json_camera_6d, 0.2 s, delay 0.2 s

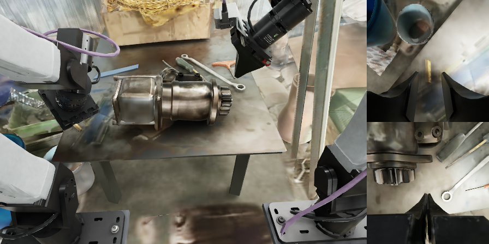R 134 -124 599, -62 47 63, 3 -79 61, 0. L -264 -3 601, -47 18 87, 73 -48 49, 36. Camera 428, -2 -73 -69
{"right": {"position": [0.134, -0.124, 0.599], "rotation": [-0.783, -0.399, -0.478, 0.029, -0.790, 0.613], "gripper": 0.000}, "left": {"position": [-0.264, -0.003, 0.601], "rotation": [-0.506, -0.857, -0.094, 0.726, -0.482, 0.491], "gripper": 0.036}}

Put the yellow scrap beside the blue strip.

{"right": {"position": [0.134, -0.124, 0.600], "rotation": [-0.782, -0.400, -0.477, 0.029, -0.789, 0.613], "gripper": 0.000}, "left": {"position": [-0.264, 0.008, 0.608], "rotation": [-0.506, -0.858, -0.093, 0.726, -0.481, 0.492], "gripper": 0.036}}
